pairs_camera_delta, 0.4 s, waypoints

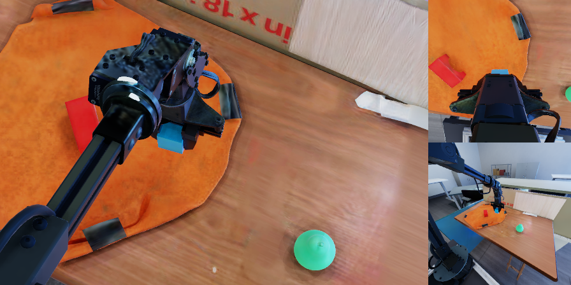R -40 -13 724, -2 37 93, 95 29 -10, 26. Camera 743, 0 -35 -94

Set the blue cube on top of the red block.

position x=-60 y=-18 z=-3 rotation rx=+0.8 ry=-1.1 rz=-3.5 grip=-14
